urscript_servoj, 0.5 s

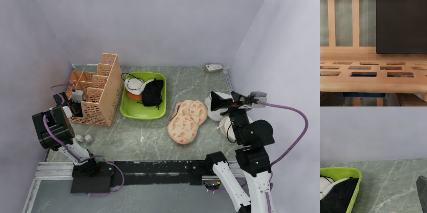R joints 14 23 55 -21 6 10, 191 -270 430, 97 13 20, 18 -96 -20, 90. L joints 27 96 42 1 21 29, 342 429 25, 67 -6 -74, -14 -99 -5, 36. Camera -188 1 957, 52 -4 -85, -2 -100 4
servoj([0.2474, 0.3993, 0.9654, -0.3733, 0.0965, 0.1816]) # right
rq_move(0) # right
servoj([0.4673, 1.6678, 0.7353, 0.0178, 0.3721, 0.5094]) # left
rq_move(153) # left

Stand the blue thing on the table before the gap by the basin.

servoj([0.4753, 1.6040, 0.7563, -0.0480, 0.3578, 0.5293]) # left
rq_move(255) # left
